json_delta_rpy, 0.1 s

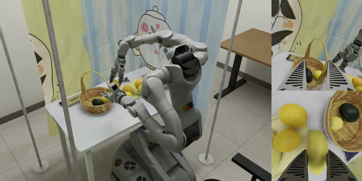R 611 14 89, 9 22 -97, 41 88 24, 64. L 410 226 244, 97 -12 -22, -6 -96 29, 70. Camera -853 1010 1237, 64 -53 -56, -64 -77 0

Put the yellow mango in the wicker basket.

{"right": {"position": {"x": 2.4, "y": 11.8, "z": 10.5}, "rotation": {"roll": 2.4, "pitch": 1.5, "yaw": -3.4}, "grip": 0.48}}
